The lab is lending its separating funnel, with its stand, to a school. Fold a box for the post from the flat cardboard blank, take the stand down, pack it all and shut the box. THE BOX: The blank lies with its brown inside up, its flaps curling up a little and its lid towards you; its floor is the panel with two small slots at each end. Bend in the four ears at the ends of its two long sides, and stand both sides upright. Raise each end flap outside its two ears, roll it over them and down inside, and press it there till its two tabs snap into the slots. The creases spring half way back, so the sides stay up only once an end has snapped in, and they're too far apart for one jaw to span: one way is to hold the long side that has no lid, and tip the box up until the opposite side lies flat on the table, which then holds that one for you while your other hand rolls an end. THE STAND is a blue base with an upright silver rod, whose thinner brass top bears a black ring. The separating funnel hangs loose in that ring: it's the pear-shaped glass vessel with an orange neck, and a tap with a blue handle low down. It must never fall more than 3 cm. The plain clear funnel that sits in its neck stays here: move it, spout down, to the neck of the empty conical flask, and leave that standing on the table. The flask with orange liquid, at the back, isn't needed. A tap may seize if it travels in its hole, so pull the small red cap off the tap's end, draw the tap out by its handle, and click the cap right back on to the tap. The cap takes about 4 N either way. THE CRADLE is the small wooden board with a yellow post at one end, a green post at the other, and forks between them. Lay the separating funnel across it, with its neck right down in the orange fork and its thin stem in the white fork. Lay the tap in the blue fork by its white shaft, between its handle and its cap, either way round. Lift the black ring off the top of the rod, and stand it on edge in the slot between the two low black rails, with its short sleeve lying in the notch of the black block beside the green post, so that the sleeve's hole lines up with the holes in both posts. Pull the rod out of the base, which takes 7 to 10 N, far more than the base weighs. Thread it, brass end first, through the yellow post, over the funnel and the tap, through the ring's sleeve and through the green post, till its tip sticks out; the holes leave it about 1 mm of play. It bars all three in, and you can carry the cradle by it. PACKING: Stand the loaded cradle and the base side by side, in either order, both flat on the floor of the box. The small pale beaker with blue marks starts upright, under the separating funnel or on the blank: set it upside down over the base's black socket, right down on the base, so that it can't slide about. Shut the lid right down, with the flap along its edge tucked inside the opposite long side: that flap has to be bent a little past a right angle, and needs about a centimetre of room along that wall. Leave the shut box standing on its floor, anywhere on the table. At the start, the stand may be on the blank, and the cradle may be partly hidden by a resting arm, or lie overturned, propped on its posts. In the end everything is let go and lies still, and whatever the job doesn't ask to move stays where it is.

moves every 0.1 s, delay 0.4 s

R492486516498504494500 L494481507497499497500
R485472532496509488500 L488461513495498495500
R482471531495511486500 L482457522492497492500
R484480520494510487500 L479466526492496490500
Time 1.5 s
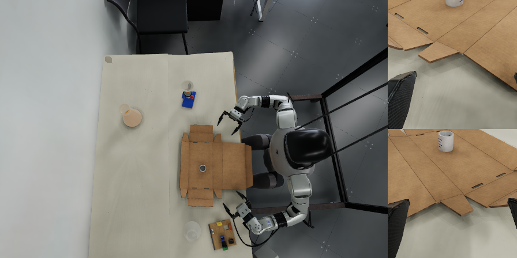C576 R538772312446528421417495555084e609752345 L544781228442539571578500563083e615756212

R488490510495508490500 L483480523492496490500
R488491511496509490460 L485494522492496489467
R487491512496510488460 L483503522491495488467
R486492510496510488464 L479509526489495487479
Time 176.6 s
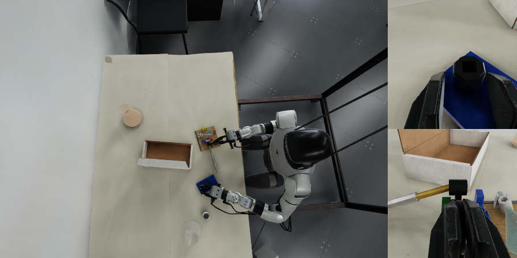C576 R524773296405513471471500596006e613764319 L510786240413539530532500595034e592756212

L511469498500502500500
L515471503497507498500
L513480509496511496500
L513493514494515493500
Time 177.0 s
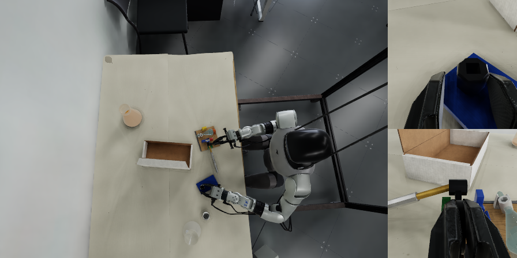C576 R524773296405513471471500596006e613764319 L509785239412538529531500595034e593755211

L512497515492518492500
L513500516491519491500
L514503516491520490500
L514504516491519490500
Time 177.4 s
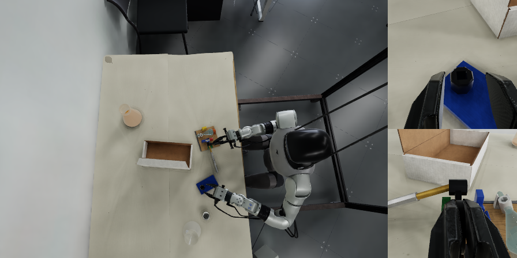C576 R524773296405513471471500596006e613764319 L514777240416542534538502592034e594750207

L514504515491519490500e487491499
L515505514491519490500
L514504512490519491500
L513504511490519491500
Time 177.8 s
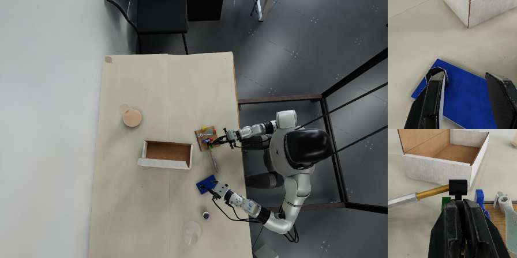C576 R524773296405513471471500596006e613764319 L518775246430553548559506581034e591744204

L513505509489518491500
L508506503492511493500
L507505502493509494500
L506504503493509494500
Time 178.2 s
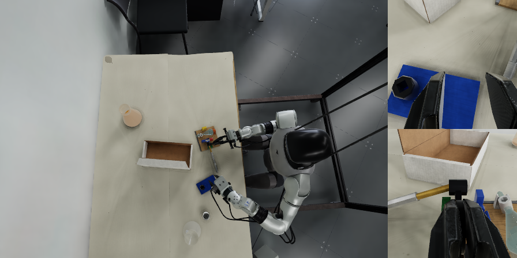C576 R524773296405513471471500596006e613764319 L523775252449564558577504563034e586741204

L505502505493511495500
L503503502495506497500
L502503500496505497500
L502501502496506497500
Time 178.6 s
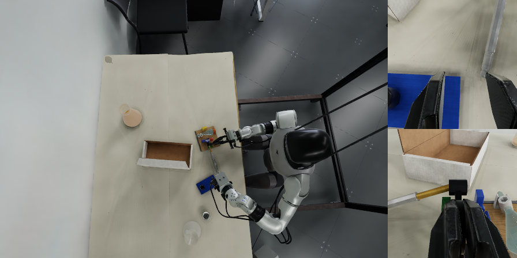C576 R524773296405513471471500596006e613764319 L526776256465572559587502549034e581738205

L502500503495508497500
L503501503495507497500
L502501501495505497500
L499500499497502498500
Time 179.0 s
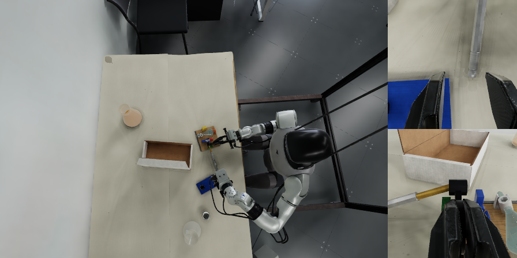C576 R524773296405513471471500596006e613764319 L528777258475577559592500539034e578736206

L497500497
L496499496
L496498497
L495498497
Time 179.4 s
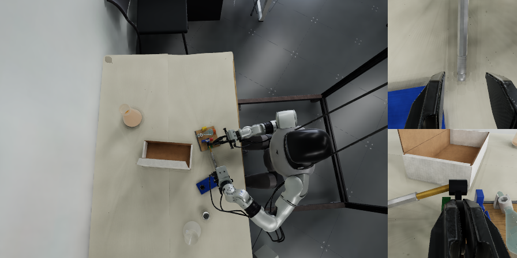C576 R524773296405513471471500596006e613764319 L530777260483580558595498531034e575735208

L496499498
L497499498
hold
hold
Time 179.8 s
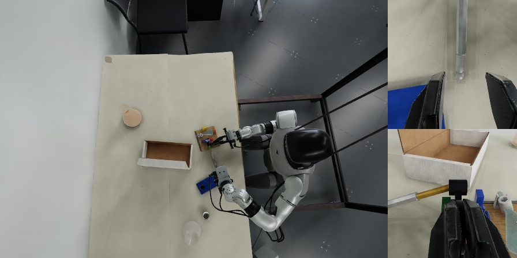C576 R524773296405513471471500596006e613764319 L531777260484580558595497530034e575735208

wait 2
L499509506
L497517513
L497524517
L497527516
L498519509
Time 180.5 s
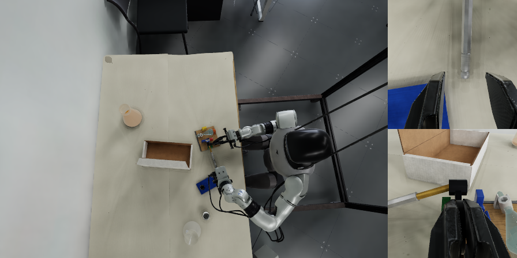C576 R524773296405513471471500596006e613764319 L529777259483581557595498531034e574735209

L499510503
L501504498
L502503500
L502503500500501500466
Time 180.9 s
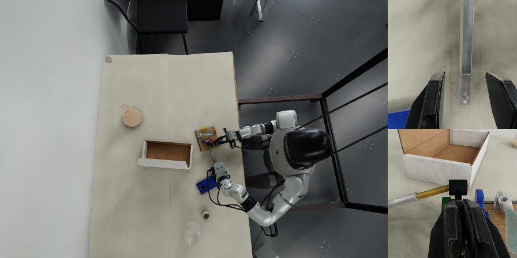C576 R524773296405513471471500596006e613764319 L528783265484580557595498531034e572739212

L502502500500501500466
L501501500500500500480
L501501500500500500491
L501500500500500500491
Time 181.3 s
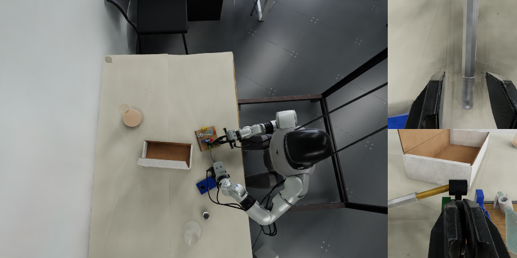C576 R524773296405513471471500596006e613764319 L528785265483581557595498531027e572740213

L501500500500500500491
hold
hold
hold
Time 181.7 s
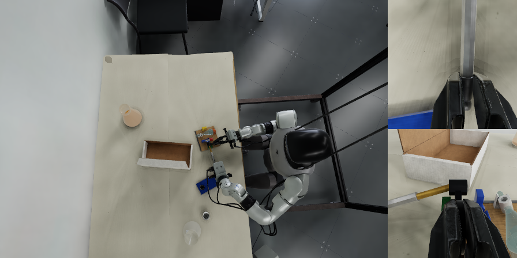C576 R524773296405513471471500596006e613764319 L528785265483581557595498531009e572740213

hold
L501496496496500498491
L503492493492500497491
L505491485492500497491
L506492481495500498491
L503491485503500501491
